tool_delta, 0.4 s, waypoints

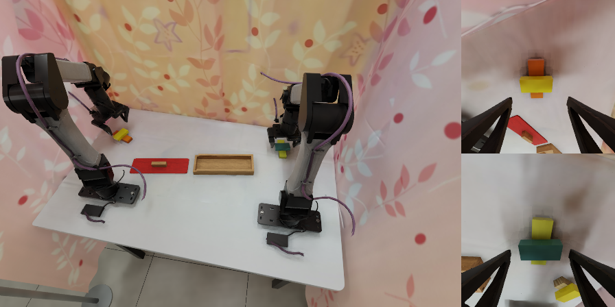R 212 670 549, 0 100 -1, 100 0 4, 86. L -466 637 622, 2 100 0, 48 -2 88, 80. Camera 707, 0 80 60, 100 0 0

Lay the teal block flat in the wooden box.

R500500500500500500498 L503497500502502500501
